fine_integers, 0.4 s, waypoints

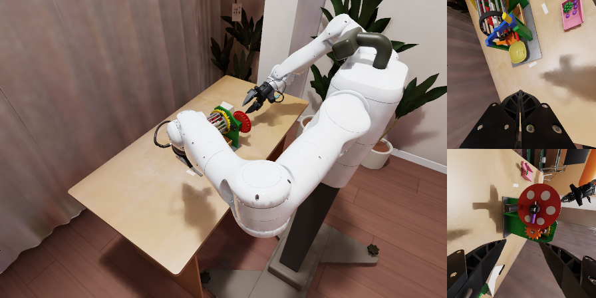R 454 -170 138, 30 86 -42, 4 43 90, 63. L 451 295 207, 49 -26 -83, -75 35 -55, 0. Camera -54 745 856, 41 -59 -69, -82 -57 0
45428,-16981,13825,2827,24512,15326,6262,45054,29452,20719,-14739,23362,-7301,0

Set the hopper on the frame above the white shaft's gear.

49751,-20387,11888,4169,23057,12787,7542,45054,29446,20723,-14743,23362,-7307,0
